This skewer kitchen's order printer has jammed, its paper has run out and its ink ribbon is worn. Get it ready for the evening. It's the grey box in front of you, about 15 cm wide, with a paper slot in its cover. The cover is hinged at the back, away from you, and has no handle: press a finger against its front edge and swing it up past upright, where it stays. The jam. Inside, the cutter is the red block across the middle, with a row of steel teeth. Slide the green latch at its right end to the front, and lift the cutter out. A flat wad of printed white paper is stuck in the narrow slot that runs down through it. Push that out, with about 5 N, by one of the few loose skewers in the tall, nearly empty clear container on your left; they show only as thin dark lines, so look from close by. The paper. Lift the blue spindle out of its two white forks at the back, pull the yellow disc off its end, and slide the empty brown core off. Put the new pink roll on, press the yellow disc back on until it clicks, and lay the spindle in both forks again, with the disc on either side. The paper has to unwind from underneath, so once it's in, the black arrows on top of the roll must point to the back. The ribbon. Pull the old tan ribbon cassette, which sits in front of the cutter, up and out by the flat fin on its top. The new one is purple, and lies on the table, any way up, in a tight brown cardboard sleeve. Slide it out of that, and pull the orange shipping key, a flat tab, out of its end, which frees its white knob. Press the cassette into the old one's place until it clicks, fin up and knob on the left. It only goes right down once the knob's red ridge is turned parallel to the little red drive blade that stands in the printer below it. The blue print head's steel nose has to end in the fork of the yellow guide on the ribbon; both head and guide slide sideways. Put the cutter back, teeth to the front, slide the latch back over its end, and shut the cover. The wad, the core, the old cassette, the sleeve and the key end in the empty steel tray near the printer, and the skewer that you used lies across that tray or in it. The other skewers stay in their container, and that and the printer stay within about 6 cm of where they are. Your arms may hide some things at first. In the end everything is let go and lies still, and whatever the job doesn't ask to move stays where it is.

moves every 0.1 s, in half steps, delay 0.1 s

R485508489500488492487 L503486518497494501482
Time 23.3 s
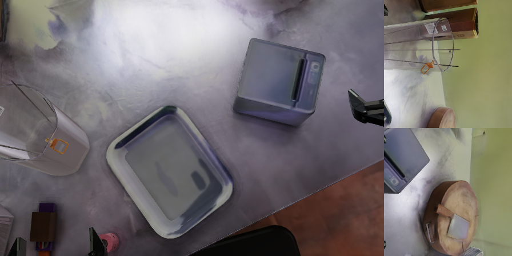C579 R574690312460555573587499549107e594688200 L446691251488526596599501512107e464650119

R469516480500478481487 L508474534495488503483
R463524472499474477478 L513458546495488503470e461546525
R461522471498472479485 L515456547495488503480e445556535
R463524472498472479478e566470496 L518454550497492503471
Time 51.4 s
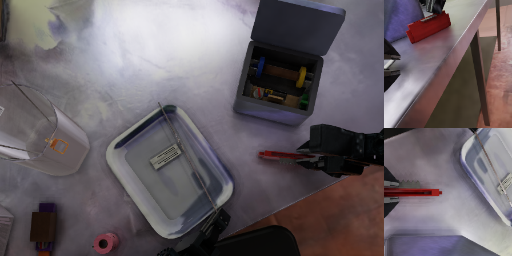C579 R556739281447585506512501599015e631666213 L515744253552555565446580475014e427680165

R500470500 L500510479
R498450499 L489494467
R499438497 L479476460
R491438508499502497500 L465446464497496497500
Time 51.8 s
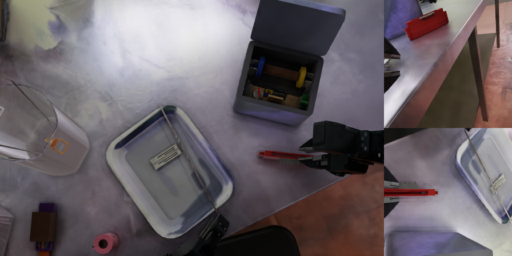C579 R556732282447585506513501599015e632665214 L514743249551557564445579473015e425678163

R486442517498504493500 L454430467494490492500
R473448531502508488500 L449442482492480485500
R467456538502510486500 L448464492490474480500
R459462544502508488500 L448476498488472479507
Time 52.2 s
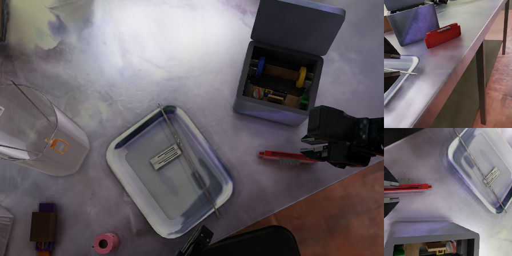C579 R553722286456589507521502598015e630666224 L503731244548555568458583462016e416668157

R462466549504506489500 L449480503488472479507
R463474551503504490500 L451480503490472480507
R467484551502504492500 L451482503490470480500
R473492552 L451482503488470479505
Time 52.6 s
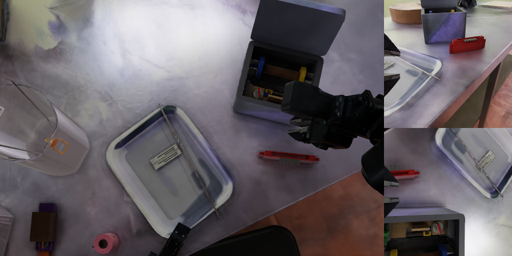C579 R548719293463592510525500597015e624669238 L494727245543554572478584450023e413663154

R476498549501502498500 L451482503488472479500
R481504548 L450482505490472480505
R481506546 L449484503490472480500e491472482
R483506547 L449486503490472480505e491470482
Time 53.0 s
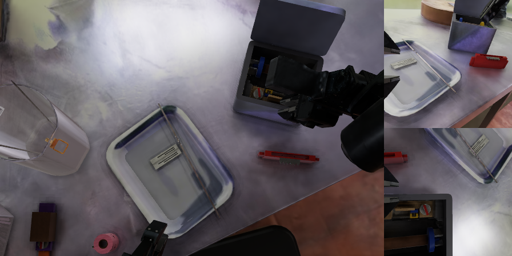C579 R544719303464593510527500596015e618669247 L484724246536554576503580441029e410658152

R482506545 L447488502487472481500
R488504526 L449490503487472481500
R495500509 L449488503490472480500
L448492500490472480505
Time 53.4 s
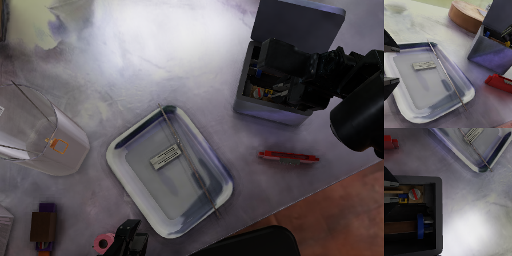C579 R542720310464593511527499596015e614670252 L472721247527557578532571437033e408651149

L446494500489472482505
L446494500490472480506
L448496500491472481500
L446498500491472482500
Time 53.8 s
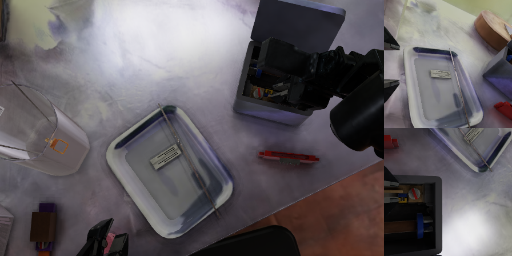C579 R542720310464593511527499596015e614670252 L462720247520559578555559441039e407646146

L446500498490472480500
Re495508494 L444500499490470480505
Re496508492 L440506496488470479505e540500452
R497502497 L442506497490470480506e544506455
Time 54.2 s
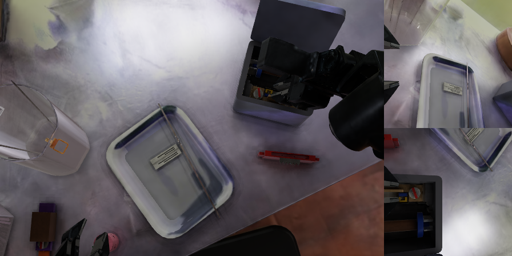C579 R542720310464593511526499596015e614670251 L453721247514563576573546449043e410643141

L440506496489470482500
L442506497490470480500
L440506498490470480500
L440510496489470482500
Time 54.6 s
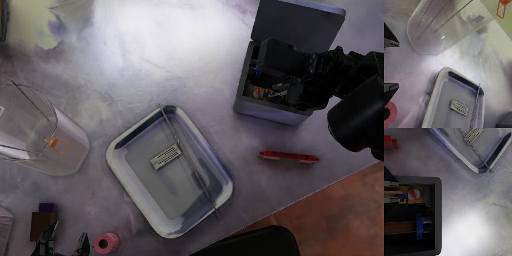C579 R541720310464593510526499596015e614671251 L441723245508569572590526465047e419646133

L440512498489470482500
L446518500491472482505
L451518501492476485505
L463516499493480487500
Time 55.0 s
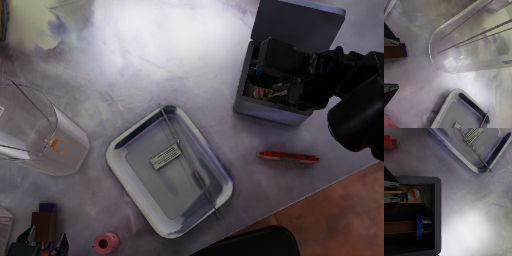C579 R541720310464593511526499596015e614671251 L432726244504573568597513480050e424650131

L468514501497484491500
L477514499496488492500
L482514498495492494500
L485510502497492495500
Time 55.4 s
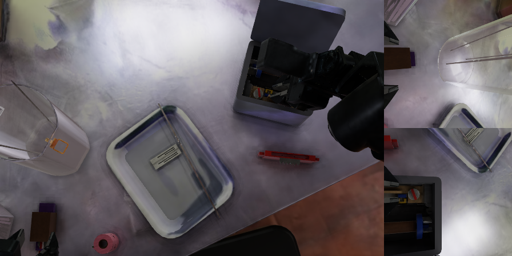C579 R541720310464593511527499596015e614671251 L427729244503575566599506489051e427654132

Re496508492 L485508500499494496500
Re496508492 L488508498499494497500
R497502497 L490508499499494497500
L492506500499494497500
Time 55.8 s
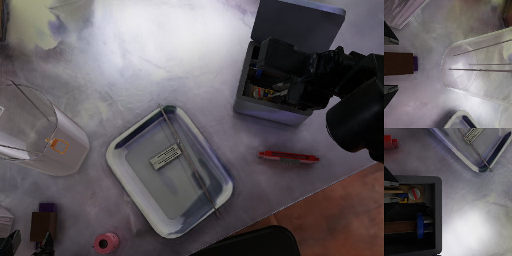C579 R542720310464593511527499596015e613672250 L424730244502576565600503493051e427655133

L492508500497496495500
L492506500
L494502500
hold
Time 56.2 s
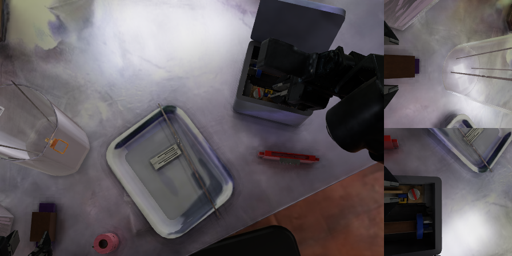C579 R541720310464593511527499596015e613672250 L423732244502577564600500496051e428657133

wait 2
R500512500 L501522509
R500522500 L504540514
R503522499 L508538513
R503518499 L507530513
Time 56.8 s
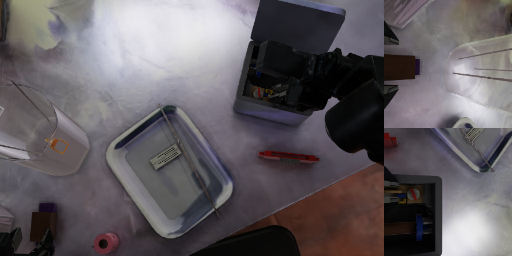C579 R541723310464593511526499596015e613672249 L423736245502577564600501496051e427659135

R502518501 L505526512
R500516500 L503524509
R500514500 L504520508
R500512500 L502516507
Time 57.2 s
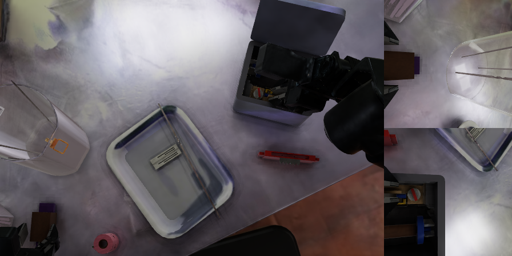C579 R541726310464593510526499596015e612673248 L424741247502577564600500496051e427662138

R502510501 L503512505
R502508501 L501512504
R500508500 L501512503
R500508500 L501510503
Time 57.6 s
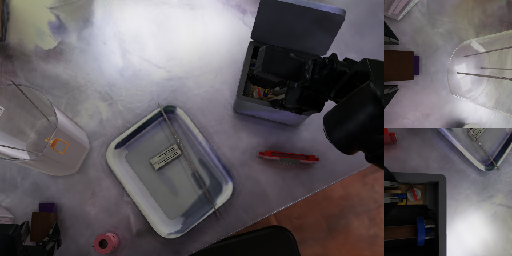C579 R541728310464593510527499596015e612674247 L424744248502577564600501496051e427663139

R500508500 L503510503
R502506501e495510490 L503508503
R502504501500500500486e495508490 L504504501502500501460
R499504497500500500486 L502502501502500501460
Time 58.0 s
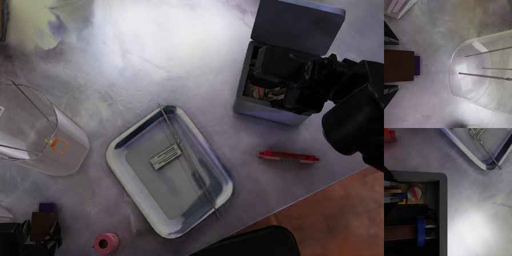C579 R542729310464593511526499596011e611675246 L424745249502576565600501496046e427664140

R500502500500500500494 L503504497500500500460
L503504497498500499464
L503504497498500499464
L501504496498500499464
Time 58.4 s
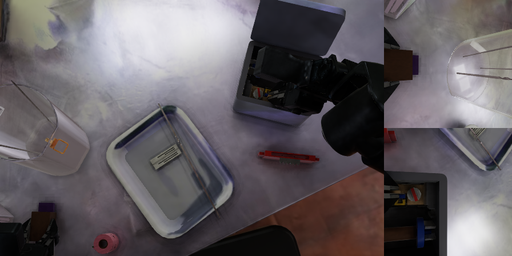C579 R541729310464593511526499596004e611675246 L424745249502576565600501496037e427664140

L501504496
L503504497
L503504497
L501504496
L501504496
L501504496
L501504496
L501504496
L503504497
L501504496
L501502496
L501502496
L501504496
R500488500 L501504496
R500476500 L501502496
R499458502 L505484497
R499448502 L506464500
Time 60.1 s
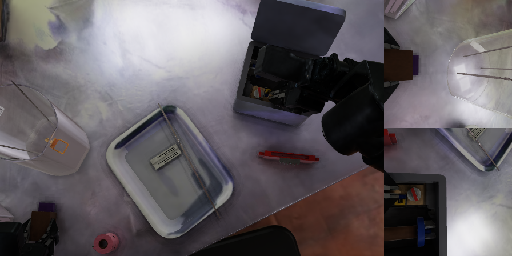C579 R541727310464593510527500596004e611675247 L424745249502576564600501496037e427664140

R499434504 L508448509
R497424503 L509442511504504501490
R470438497504490501497 L517448512504506501490
R442460490504480501497 L522454511502508501490
